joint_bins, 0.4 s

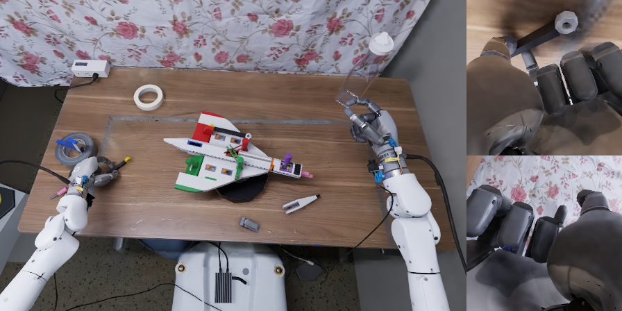R joints -67 -40 13 -108 40 -3 9, 594 -302 334, 44 89 12, -87 40 28, 21, tips -37 -152 231, -34 -179 232, -13 -144 135, 8 -147 132, 28 -154 129. L joints 72 58 8 -97 6 19 8, 529 436 12, 27 -27 -92, 75 66 3, 11, tips -55 155 222, -56 174 222, -25 147 126, -5 154 128, 13 161 121. Camera 149 4 947, 43 0 -90, 2 -100 1

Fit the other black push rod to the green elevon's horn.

128 128 128 128 128 128 128 62 128 128 128 128 128 128 128 128 128 128 128 128 128 128 128 128 128 128 128 128 127 128 0 129 130 127 128 127 128 128 128 128 128 128 128 128 128 128
